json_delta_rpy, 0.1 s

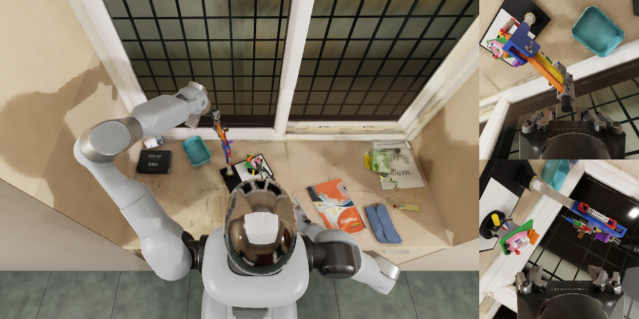R 459 -46 207, 90 42 -8, -14 47 87, 76. L 625 158 364, 46 -16 -88, 40 91 5, 33. Camera -151 26 1309, 50 2 -86, 0 -100 -2

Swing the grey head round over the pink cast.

{"left": {"position": {"x": 1.7, "y": 0.8, "z": -2.0}, "grip": 0.34}}
